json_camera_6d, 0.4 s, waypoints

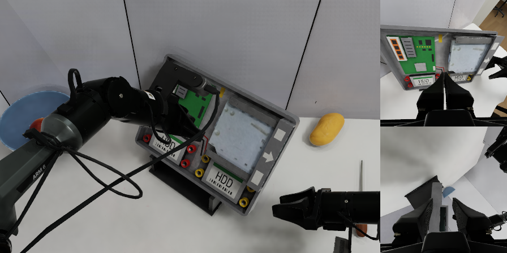R 185 161 688, -84 11 53, -51 16 -85, 43. L -4 -12 682, 53 13 84, 72 46 -53, 0. Camera 774, -2 -61 -79
{"right": {"position": [0.185, 0.161, 0.688], "rotation": [0.178, 0.981, 0.081, -0.507, 0.162, -0.846], "gripper": 0.043}, "left": {"position": [-0.004, -0.012, 0.682], "rotation": [0.451, -0.880, -0.147, 0.718, 0.456, -0.526], "gripper": 0.000}}

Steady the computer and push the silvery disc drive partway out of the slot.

{"right": {"position": [0.181, 0.158, 0.692], "rotation": [0.160, 0.985, 0.058, -0.503, 0.131, -0.854], "gripper": 0.042}, "left": {"position": [-0.004, -0.012, 0.682], "rotation": [0.451, -0.880, -0.146, 0.718, 0.455, -0.526], "gripper": 0.000}}
